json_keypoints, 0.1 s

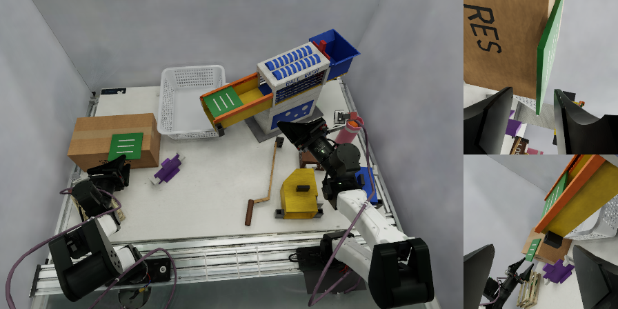R 324 -175 283, 85 50 17, 38 -35 -85, 83. L 329 351 126, 98 -2 -21, 21 2 98, 44. Camera -141 10 932, 51 -3 -86, -7 -100 -1
{"right": {"points": [222.3, -235.2, 262.3, 304.7, -156.9, 326.4, 343.6, -193.4, 238.7]}, "left": {"points": [211.9, 353.7, 150.7, 335.8, 352.0, 156.7, 322.5, 350.7, 94.5]}}

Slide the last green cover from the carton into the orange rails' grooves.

{"right": {"points": [222.3, -235.4, 262.3, 304.5, -156.8, 326.7, 343.8, -193.6, 238.3]}, "left": {"points": [220.9, 354.4, 152.3, 344.1, 354.4, 168.4, 335.7, 354.1, 104.8]}}
